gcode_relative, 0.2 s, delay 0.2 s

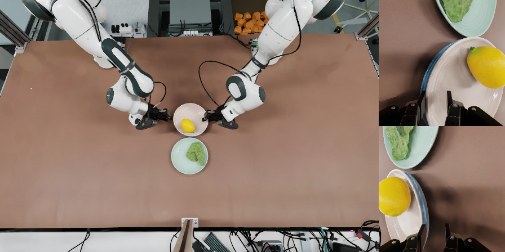R 455 -106 64, -1 59 -81, 2 -81 -59, 33. L 458 107 43, 4 -64 -77, 0 -77 64, 33. Camera 849 40 1046, -33 -3 -94, 0 100 -3

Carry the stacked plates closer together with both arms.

T1 G91 G1 X0.2 Y-0.3 Z0.4
T2 G91 G1 X-0.2 Y-0.4 Z0.1 A-0.1 B0.0 C0.1 S32.5
